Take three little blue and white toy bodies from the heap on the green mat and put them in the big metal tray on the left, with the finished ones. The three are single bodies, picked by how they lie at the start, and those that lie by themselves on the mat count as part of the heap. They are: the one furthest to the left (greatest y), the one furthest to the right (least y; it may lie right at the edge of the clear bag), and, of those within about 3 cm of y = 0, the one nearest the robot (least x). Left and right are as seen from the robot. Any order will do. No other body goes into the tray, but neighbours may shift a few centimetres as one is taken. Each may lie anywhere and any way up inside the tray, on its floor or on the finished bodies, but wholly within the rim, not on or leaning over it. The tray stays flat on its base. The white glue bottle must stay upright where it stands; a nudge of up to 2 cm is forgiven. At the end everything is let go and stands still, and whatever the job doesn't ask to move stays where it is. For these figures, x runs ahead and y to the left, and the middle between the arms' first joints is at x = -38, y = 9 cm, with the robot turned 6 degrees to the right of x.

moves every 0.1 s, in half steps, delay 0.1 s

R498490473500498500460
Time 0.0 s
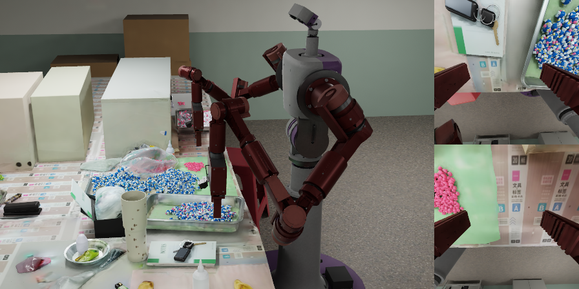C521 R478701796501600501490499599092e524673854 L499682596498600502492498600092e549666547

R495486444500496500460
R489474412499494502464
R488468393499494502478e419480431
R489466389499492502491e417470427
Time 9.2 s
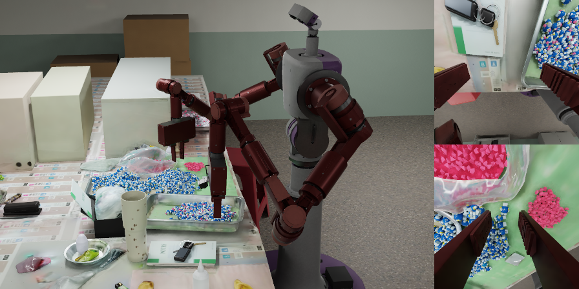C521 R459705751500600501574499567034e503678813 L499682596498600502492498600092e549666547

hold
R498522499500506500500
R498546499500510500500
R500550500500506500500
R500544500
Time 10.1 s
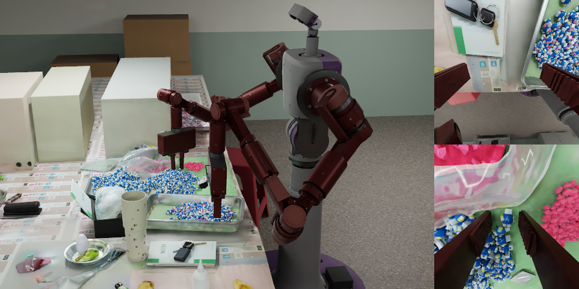C521 R458716750499600500577501564034e507682814 L499682596498600502492498600092e549666547

hold
hold
R501500498500502500495
R500500500500502500495
R500500500500500500491
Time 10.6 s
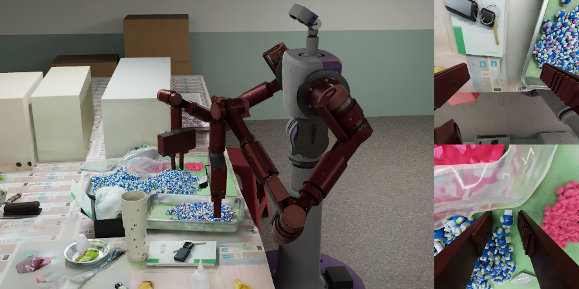C521 R458716750499600500577501564031e508682814 L499682596498600502492498600092e549666547

R500500500500500500491
R500500500500500500491
R500500500500500500491
R500500500500500500491
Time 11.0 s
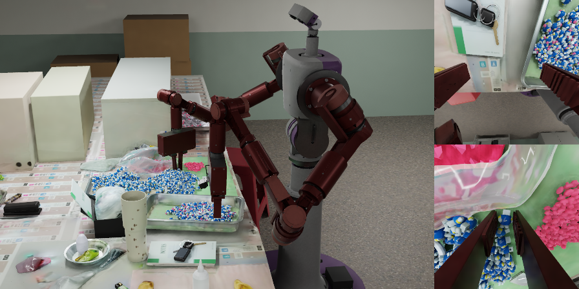C521 R458716750499600500577501563018e508682814 L499682596498600502492498600092e549666547

R500500500500500500492
R500500500500500500493
R500500500500500500495
R500500500500500500506
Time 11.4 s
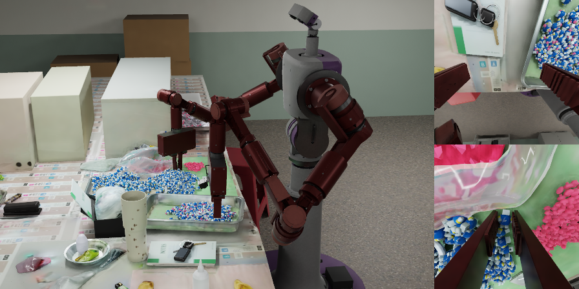C521 R458716750499600500577501563017e507682814 L499682596498600502492498600092e549666547

R500472500
R500444500
R500428500
R500422500
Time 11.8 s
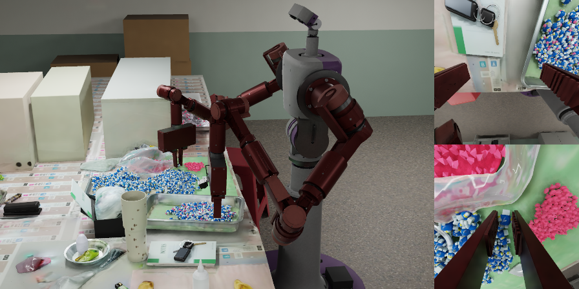C521 R459708751500600501577499563017e505679813 L499682596498600502492498600092e549666547

R498452499
R498488499
hold
hold
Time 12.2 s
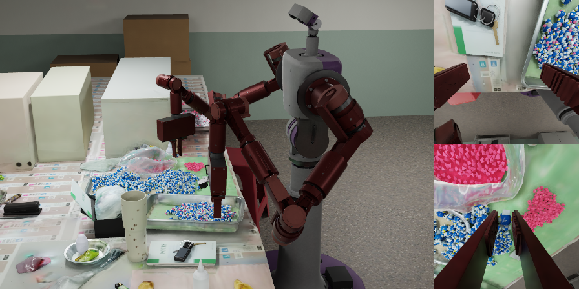C521 R458701751499600500577501563017e501676810 L499682596498600502492498600092e549666547

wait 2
R510488467498506499500
R517478435497510500500
R526476399497512500500
R532478381497516500500
R535488374496518502500
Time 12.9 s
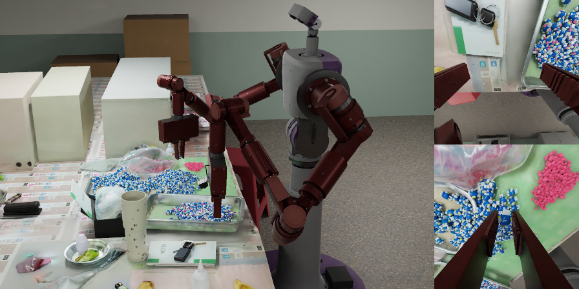C521 R463698735500600498583501556017e500676798 L499682596498600502492498600092e549666547

R535496371496518502500
R536498369496516502500
R536498372496516502500
R538498371497516500500
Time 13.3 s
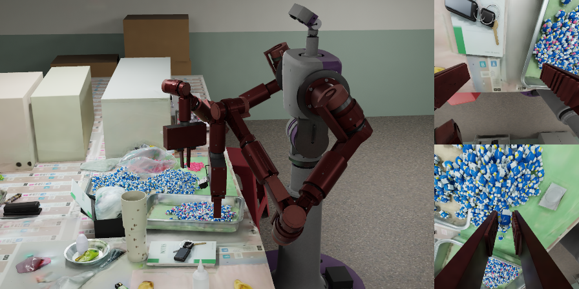C521 R470697708498600496590503543017e502675777 L499682596498600502492498600092e549666547

R538498371497518500500
R536498372496518502500
R537498368496516502500
R536502372497516500500
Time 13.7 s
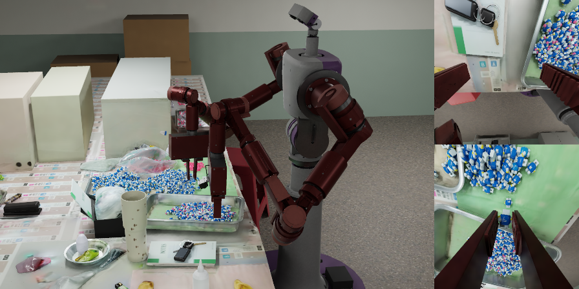C521 R478697680497600494595505530017e507670757 L499682596498600502492498600092e549666547

R537504375497516500500
R528536403499508502500
R519568439
R505562474
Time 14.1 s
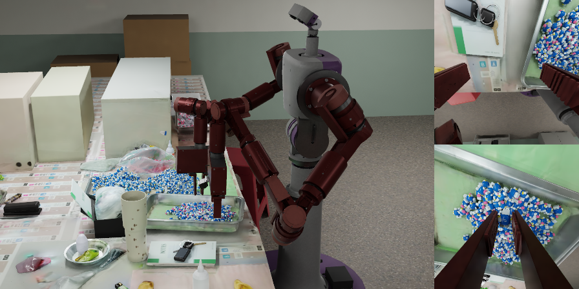C521 R485705656496600493598506521017e511663743 L499682596498600502492498600092e549666547

R502540494
R500520500
R500506500e508510499
Re507506498
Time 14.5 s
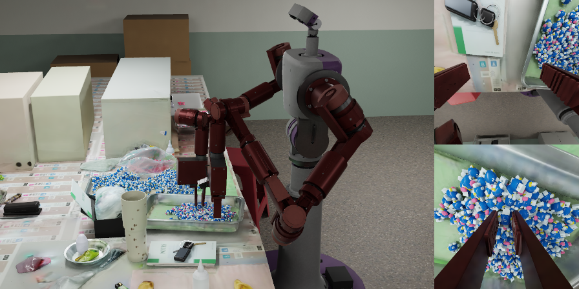C521 R484709655495600493597506522017e510663744 L499682596498600502492498600092e549666547

hold
hold
hold
R500500500500500500520
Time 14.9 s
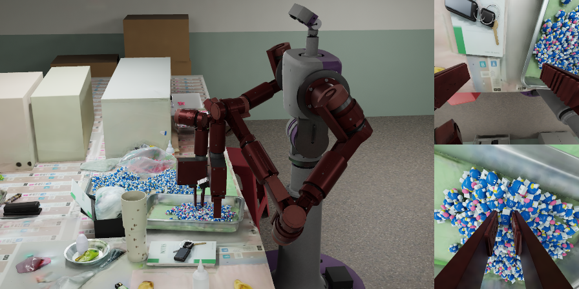C521 R484710655495600493597506521017e510663744 L499682596498600502492498600092e549666547

R500500500500500500520
R499500502500500500507
hold
hold
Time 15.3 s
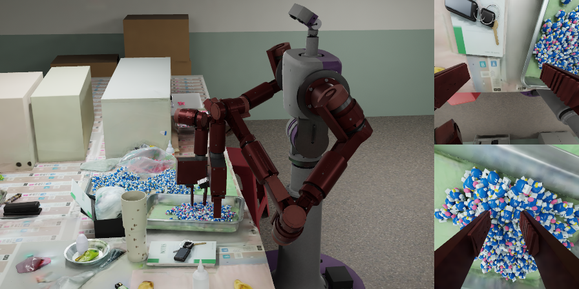C521 R484709655495600493598507521036e509662743 L499682596498600502492498600092e549666547

hold
R500474500
R499448502
R490434530501500498500
R484432558505500496500
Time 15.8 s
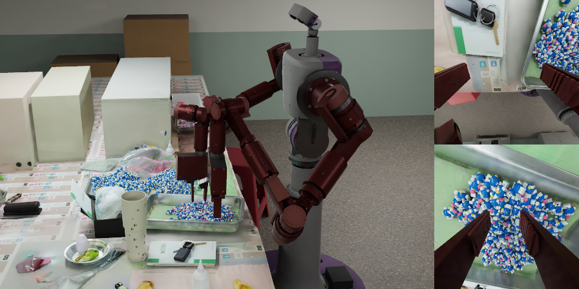C521 R484703657496600494597505522036e507661744 L499682596498600502492498600092e549666547

R475462584505500496500
R470492603505500496500e486536555
R470520603508502496500e497548558
R474534591506502495500
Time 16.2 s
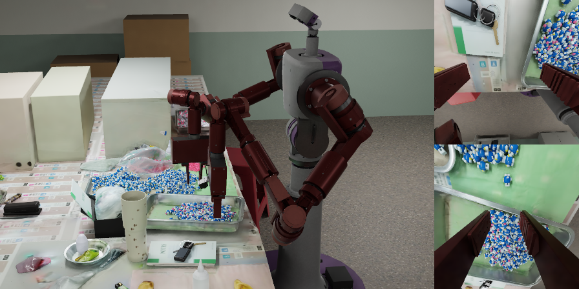C521 R478697677499600498598501522036e503663754 L499682596498600502492498600092e549666547

R483540555
R493544522
R500526507
R500506503
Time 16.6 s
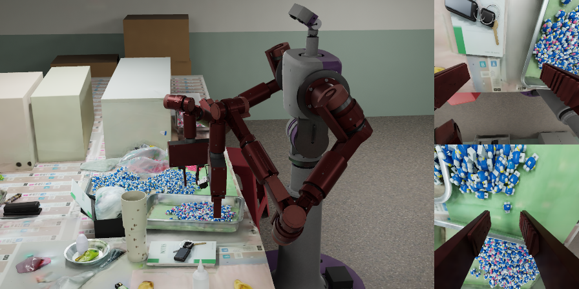C521 R476704685501600500598499522036e503669761 L499682596498600502492498600092e549666547

hold
hold
R501522498
R501546498
R503550500
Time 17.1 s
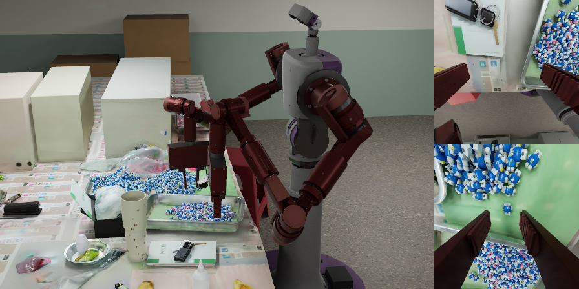C521 R476709684500600500598500522036e504671762 L499682596498600502492498600092e549666547

R502546501
R500534500
R500524500e517516498
R500512500e514512495
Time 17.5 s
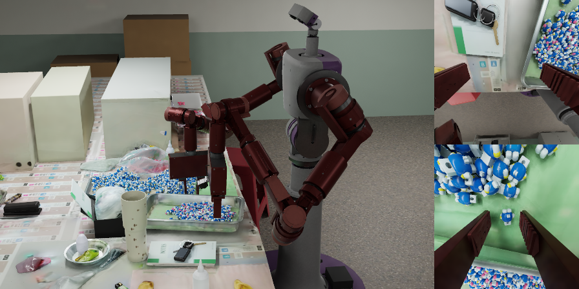C521 R476716685500600500598500522036e506674763 L499682596498600502492498600092e549666547

hold
hold
hold
R500500500500500500495
R500500500500500500495
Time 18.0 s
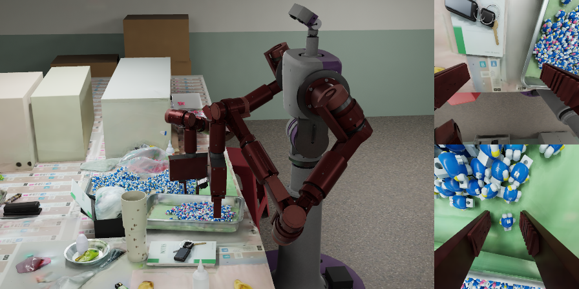C521 R476717685500600500598500522035e507675763 L499682596498600502492498600092e549666547

R500500500500500500491
R500500500500500500491
R500500500500500500491
R500500500500500500491
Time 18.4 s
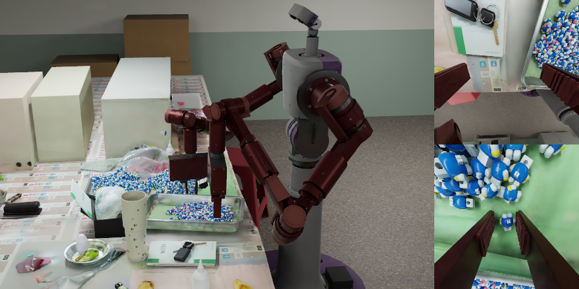C521 R476717685500600500598500522024e507675763 L499682596498600502492498600092e549666547

R502500501500500500491
R500500500500500500491
R500500500500500500492
R499500502500500500495
